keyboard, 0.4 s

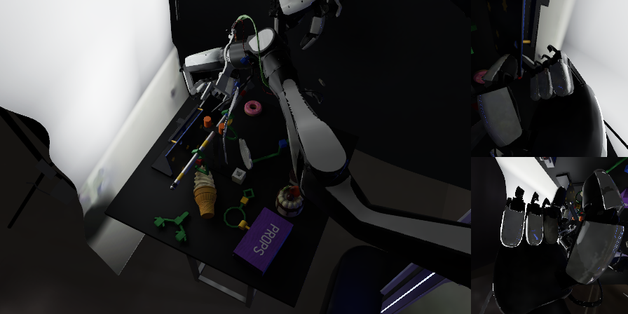R 148 632 737, -11 82 -56, 98 0 -20, 30, tips 36 99 71, 38 44 76, 22 74 7, 37 72 -7, 50 71 -23. L -51 699 601, 8 100 -3, -86 9 50, 3, tips 26 -84 73, 25 -54 75, 19 -76 9, 34 -74 0, 49 -77 -18. Camera 832, 0 84 54, 100 0 0

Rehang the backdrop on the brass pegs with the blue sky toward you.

R> z4 L> a2 r49 w3 x3
